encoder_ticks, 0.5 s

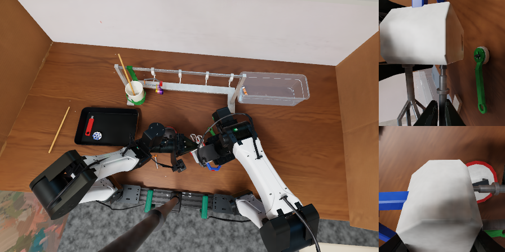R joints 27 75 57 -70 -15 -96, 174 -125 145, -8 24 -97, 86 51 5, 41. L joints -41 84 23 35 39 101, 202 -57 140, 15 -94 -32, -11 30 -95, 5. Camera 17 -44 871, 34 2 -94, 10 -100 1
2350,2902,2697,1251,1880,955,41,1583,3003,2313,2450,2488,3198,5

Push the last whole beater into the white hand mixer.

2350,2897,2694,1254,1879,954,0,1566,2997,2307,2455,2471,3188,0
